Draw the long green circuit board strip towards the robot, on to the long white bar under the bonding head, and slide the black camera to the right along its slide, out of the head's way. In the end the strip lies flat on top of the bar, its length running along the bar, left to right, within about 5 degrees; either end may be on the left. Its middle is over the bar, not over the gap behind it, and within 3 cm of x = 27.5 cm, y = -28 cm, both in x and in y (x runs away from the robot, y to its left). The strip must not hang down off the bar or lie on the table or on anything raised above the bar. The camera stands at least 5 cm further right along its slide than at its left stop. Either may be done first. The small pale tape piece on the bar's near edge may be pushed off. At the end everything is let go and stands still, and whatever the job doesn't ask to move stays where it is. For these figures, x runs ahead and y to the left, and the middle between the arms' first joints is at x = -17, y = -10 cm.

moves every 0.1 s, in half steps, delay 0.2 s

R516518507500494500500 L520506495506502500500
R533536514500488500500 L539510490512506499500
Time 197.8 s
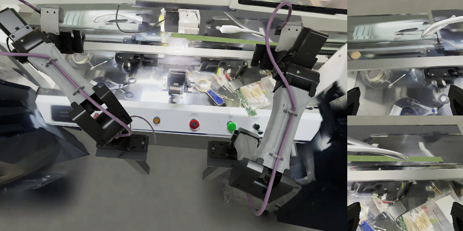C567 R578626359511557581599495490090 L410627375508549587600497492090

R556568537500474500495 L579516481524510497500
R566592562500458502495 L607506479536516496500
R559602589502438500494 L625496482544520495500
R546594603508426498500 L625486486548520495500
R521574615514418495495 L622480491550518491500
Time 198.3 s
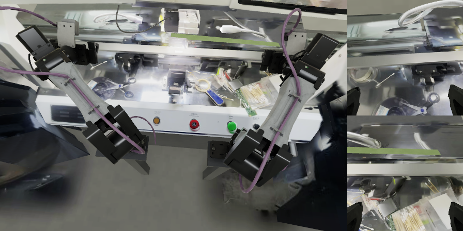C567 R590639364505562578600498496085 L423635370513543589599496487090

R507546622517414491500 L618478491549516489500
R489524623519412489494 L612474491547512487500
R469530614513414491500 L606468494547506485500
R436540596504414494495 L600466498545500483500
R419546583496416498500 L592460500547494479500
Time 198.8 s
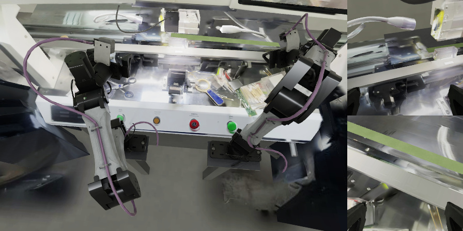C567 R599659389471566570592498540077 L453637365534517593594498466090

R406544570490418497495 L581450507547486477500
R397542558486422497500 L571440514548480473500
R386540543482424495494 L568424524548476471500
R382540533478426493500 L568412530550474469500
R401538512476440493500 L544400531546472469500
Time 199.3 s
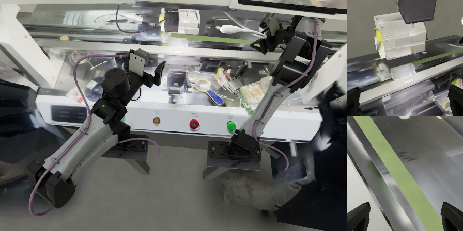C567 R586666414447570549559489580069 L482639361550497587587500450090

R419536489472454496500 L522390527546474467500
R452530463470474502500 L489390515538478468500
R475522455474486506500 L480394503532484470500
R489520455476494507500 L482416497525490476500
R494518464480498507500 L488440497517494485500
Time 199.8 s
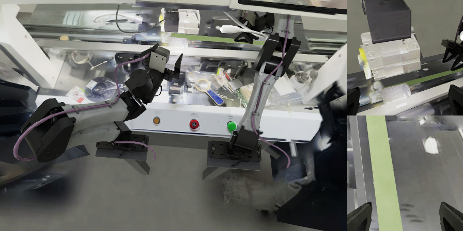C567 R569669424441576528528487595066 L494635367542482589591502458090

R494518472482498507500 L492454498511496489500
R494516474484500507500 L494464498510498493500
R495516480486500507500 L496470498508498494500
R495512486490500507500 L498480498506500496500
R498508492494500504500 L498490498
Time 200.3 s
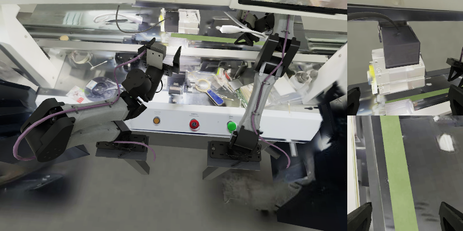C567 R569670421440577522526493596066 L493628367537473589592499461090

R496504498
hold
R498496504
R498496504 L502504502
R498496504 L502504502
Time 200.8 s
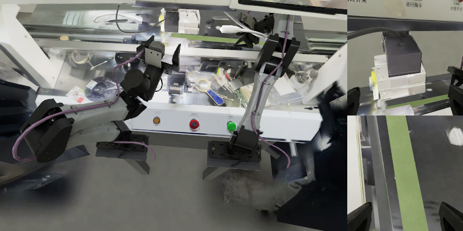C567 R568672419439577519526497596066 L492626367536470588592498461090

R498496504 L502504502
R498496502 L502504502
L502504502
L502504502
L502504502
R498510500500496500500 L504502506
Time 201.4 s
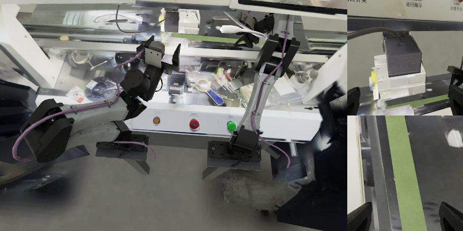C567 R568672419439577519526497596066 L492626367536470588592498461090

R494520500500494498495 L505500510498498502500
R494528500500494498500 L507496514
R496532498 L507494518
R500526498 L505494520
R502518498 L505494522498498500500
R502518496498496492495 L507492520
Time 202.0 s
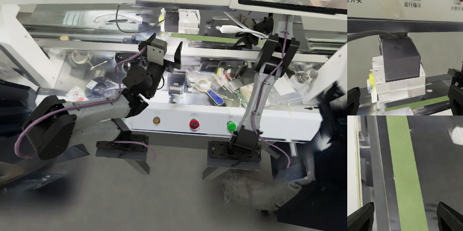C567 R568674419437575519525497597062 L493625369536471589592498462090

R504518494495496490495 L509492519500500500500
R504516492495496490493 L507494520
R503516488493496490500 L507494520500500500500
R501516484493496490488 L507492518
R501516480492494493490 L509490517500500498500
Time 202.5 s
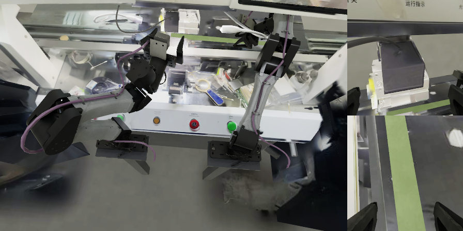C567 R568674420436574520524495597055 L495623373534472590593499464090

R498516474490494493484 L509490519
R499516476490494495489 L509490519502500498500
R501516478490496495484 L509492519
R501516482492496493489 L511494517502500498500
R503516484492498493470 L513490515
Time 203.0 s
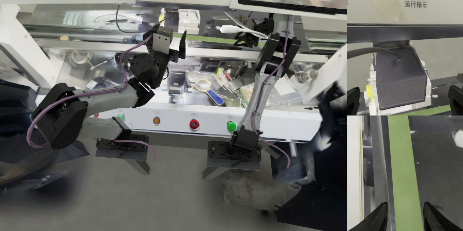C567 R568674418436574519522495597033 L497622377533472590594500466090

R503516488494498492473 L515486513
R503506488494498492475 L510488507504500494500
R503498486494498492475 L508490504
R503492486493500490475 L504492500
R503488488491502487490 L500492498
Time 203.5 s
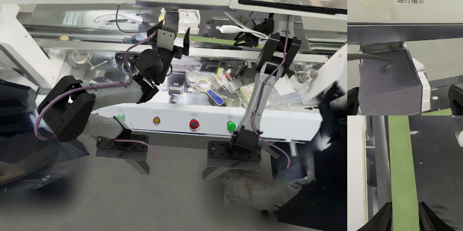C567 R568674418435574518522495598026 L500622381533472590594500466090

R503488488491502489490 L500492498
R503488488493502488490 L500494498
R505488490495502490490 L498494498
R505488490496502492490 L500494498
R505488490496502492490 L500496498
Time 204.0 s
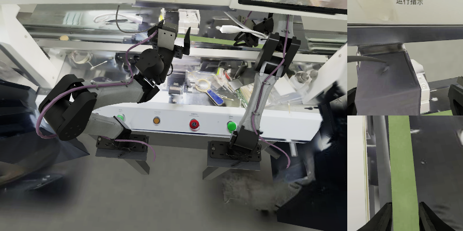C567 R567674417437576517522497598026 L500621381533472590594499466090

R505488490496502492490
R503488490498502492490
R504488494
R502490498
R500490506
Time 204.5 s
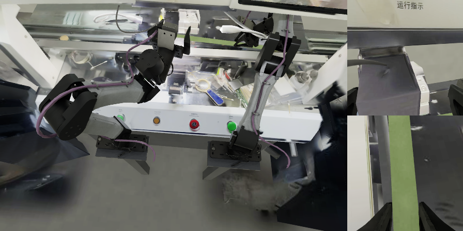C567 R568674416440578515523499597026 L500621380532470590594498466090

R498490506
R498490506
R498490508
R498492506
R496494506
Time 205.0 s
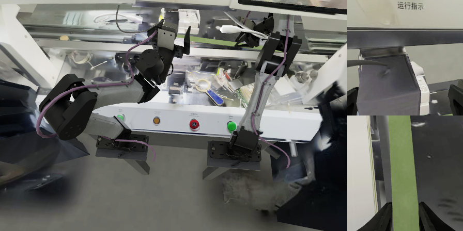C567 R568674415441580514523499597026 L500621380532470590594498466090

R496494506
R496494504
R496494502
R496494502
R496494502
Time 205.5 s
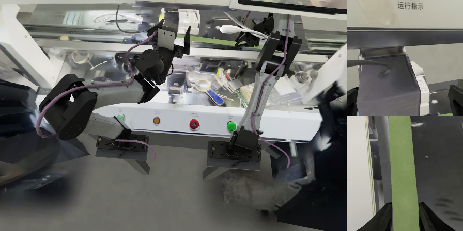C567 R568674416442580515523498597026 L500621380532470590594498466090

R496494500
R496494500
R498496500
hold
hold
hold
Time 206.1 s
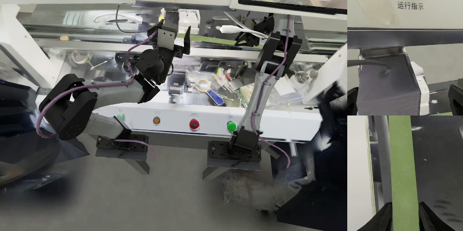C567 R568673416441579516523497597026 L500621380532470590594498466090

R502500492498498500490 L506502500
R501500484 L514502499
R502500472498494500490 L528500498
R502500464498492500490 L538494498
R506500464502490500490 L544490497
R506504462502490498490 L548490495
R510510461502490498490 L546490495
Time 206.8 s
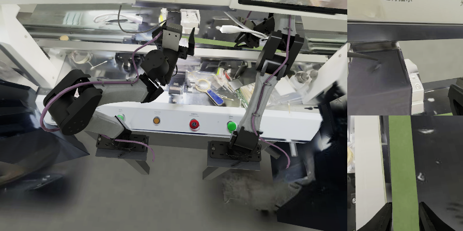C567 R567672412439578513520499598026 L505622380532472591594497466090

R512514459502490498490 L544492495
R510518459500488498490 L546492495
R508522459498486496490 L548492495
R506522468498488496490 L540492496
R504524470494488496490 L532492496
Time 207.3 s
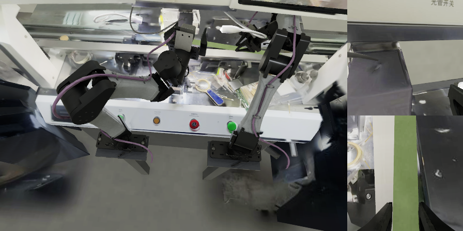C567 R567672407438577514518496598025 L514622380531472591594496466090

R504522472494488494490 L518492497
R502520474492488494490 L512492497
R502520472492490494490 L508492498
R502520472490490495490 L508492496
R502520472490490495490 L508492496
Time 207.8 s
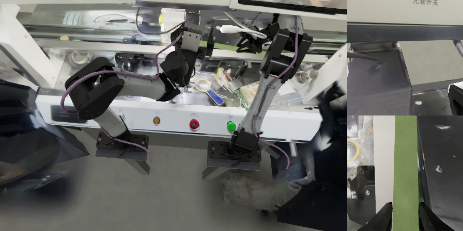C567 R568672407438577516518494598025 L518622379530472591594496467090

R502520472490490495490 L508492496
R502518472490490495490 L506492496
R502518472490492495490 L506492498
R500518474490492497490 L504492498
R501514476490492497490 L504494498
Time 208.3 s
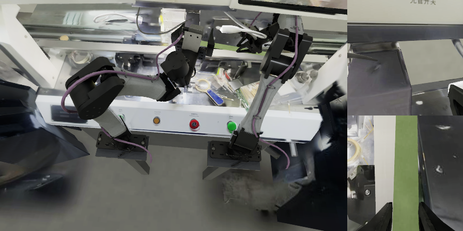C567 R568672406438577516517493598025 L519622379531472591595498468090

R499510480492494496490 L502498498
R499510482492494498490
R497510486494496498490
R497508490494498498490
R498508494
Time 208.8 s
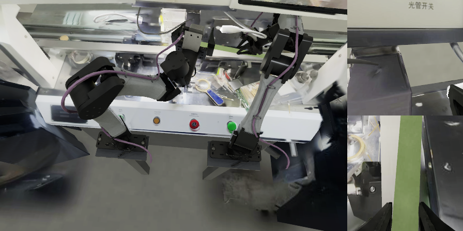C567 R569673405438578513515495599026 L519621379531471590594498467090

R498506494
R498506496
R498506496
R498506496
R498504498
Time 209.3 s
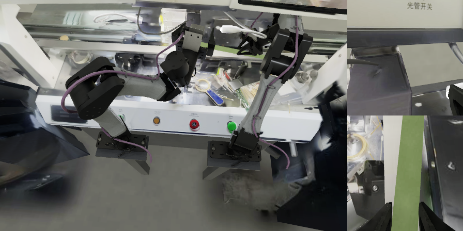C567 R569674404439578512514496599026 L519621379532470590594498466090

R499502510
R504502528506510502490
R506502536508512502490
R508502536510512501490
R508502534510512501490
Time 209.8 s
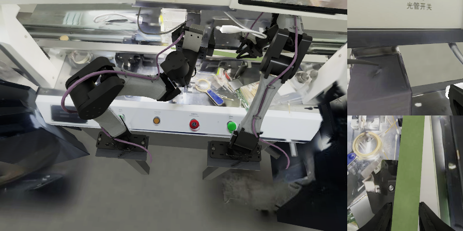C567 R567674399439579504508501600026 L519621379532470590594498466090

R508504534510510499490
R508504534512508499490
R508504530514504499490
R507504524512502499490
R507502516508500500490
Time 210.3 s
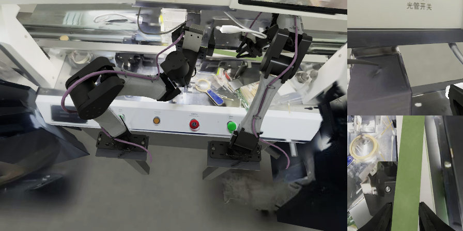C567 R568674401439579506512502599026 L519621379532470590594498466090

R504502508
hold
hold
R500502496
R500502496
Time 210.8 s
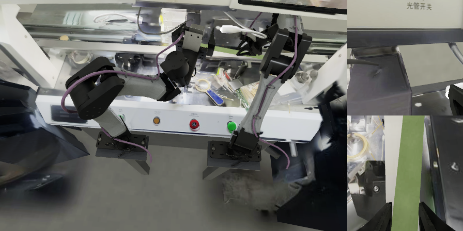C567 R568674404439579510513497599026 L519621379532470590594498466090

R498498496500496500490
R498496496500494500490
R496496494502488500490
R494496494504484500490
R491496491504482500490
R489498489504480498490
R489498489504480498490
R489500489502482498490
